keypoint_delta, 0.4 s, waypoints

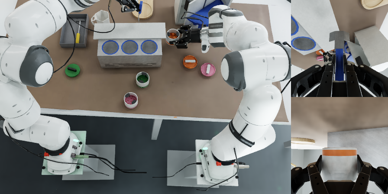R 156 1012 759, -87 42 24, -26 -1 -96, 71. L -27 832 793, 63 77 5, 21 -23 95, 18. Camera 1094, 1 93 37, 100 -1 0

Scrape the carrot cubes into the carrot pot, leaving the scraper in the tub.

R503495386477497439510498514 L382507494451531504444529547
